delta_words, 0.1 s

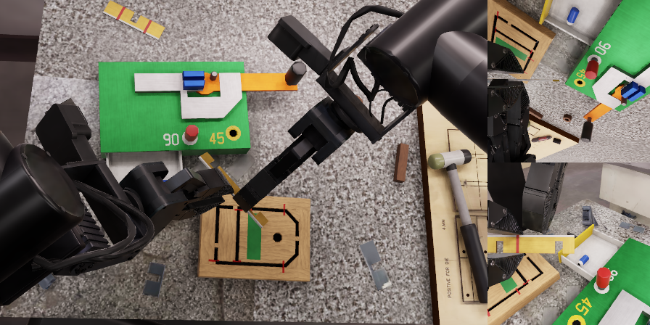R 143 755 143, -52 70 -48, 52 71 48, 23. L 100 742 146, 68 68 27, 52 -70 49, 15. Camera 866, 17 96 24, 98 -18 0

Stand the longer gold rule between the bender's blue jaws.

R right 0 close 11 L right 3 down 4 away 3 tipaway 0 close 2
